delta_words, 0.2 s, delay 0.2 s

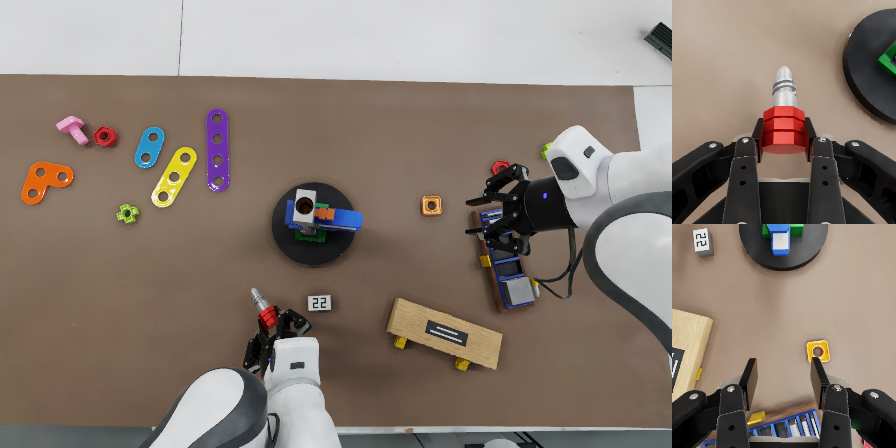R 250 563 102, -44 90 1, 10 4 99, 49. L -116 691 -81, -31 82 48, 79 -6 61, 37. Camera 765, 2 99 16, 100 -2 0

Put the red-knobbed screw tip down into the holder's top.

R right 0 close 1 L right 12 up 121 away 46 tipnear 8 ccw 16 tipright 26 close 37
